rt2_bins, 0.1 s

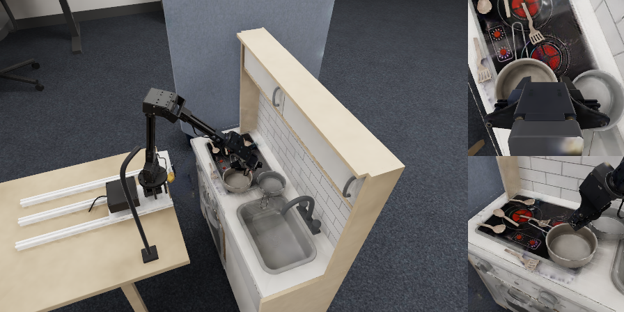R 296 -60 73, 21 44 -87, 94 -34 5, 42. Camera 11 -735 864, 24 67 -71, 94 -34 0

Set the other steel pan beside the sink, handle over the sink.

0 127 136 128 116 134 131 58
